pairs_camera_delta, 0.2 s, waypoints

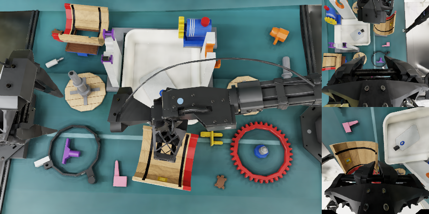R 22 59 665, 1 29 96, 18 -94 29, 8. L -209 10 559, 58 27 77, -4 95 -30, 67. Camera 785, -1 -30 -95

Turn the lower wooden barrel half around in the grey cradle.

R: position x=+0 y=+0 z=-1 rotation rx=+0.1 ry=-0.3 rz=-0.1 grip=-8 | L: position x=+0 y=+0 z=+0 rotation rx=+0.0 ry=+0.1 rz=-0.1 grip=+1
